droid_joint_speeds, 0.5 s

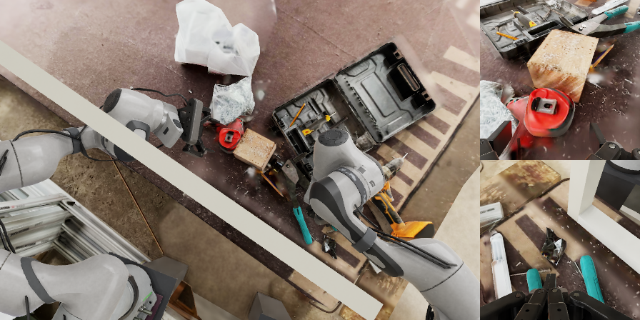R joints 117 -79 -94 -121 -69 68 -155, 400 -231 78, -46 -31 -83, -54 84 -1, 0. L joints -96 -66 112 -136 36 153 71, 519 171 67, 15 -69 -71, -98 -22 0, 88. Camera 292 2 1257, 16 6 -99, 36 -93 0

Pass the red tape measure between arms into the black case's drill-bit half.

[-0.01, 0.00, 0.00, -0.01, 0.01, 0.00, 0.01, 1.00, -0.12, -0.03, 0.09, 0.06, 0.01, 0.04, 0.02, 0.00]
